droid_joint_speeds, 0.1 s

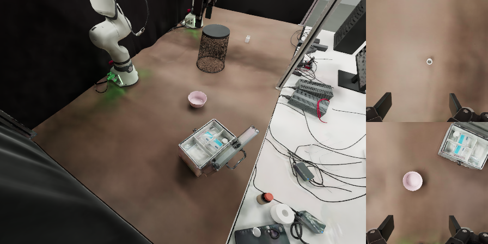R joints -2 6 3 -76 -2 79 -3, 557 -521 517, -5 -2 -100, 6 -100 2, 85. L joints 8 3 -10 -84 2 89 -7, 577 520 493, 3 1 -100, 8 -100 -1, 88. Camera 824 -1099 768, -30 49 -82, 85 53 1

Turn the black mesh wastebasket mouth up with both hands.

[-0.04, 0.02, -0.02, -0.17, 0.32, -0.06, 0.33, 0.50, -0.01, 0.11, -0.01, -0.02, -0.26, -0.15, -0.27, 0.01]
